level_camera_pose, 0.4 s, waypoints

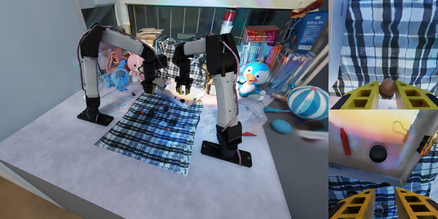R 109 451 699, 3 100 -6, 94 -4 -33, 24. L -81 462 721, 3 100 1, -34 2 -94, 18. Camera 532, 0 63 77, 100 1 0
R527613425503600494594496467024 L480616430503600501466502406018

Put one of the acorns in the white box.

R547610397501600499595499469034 L507611435521594475429497429005
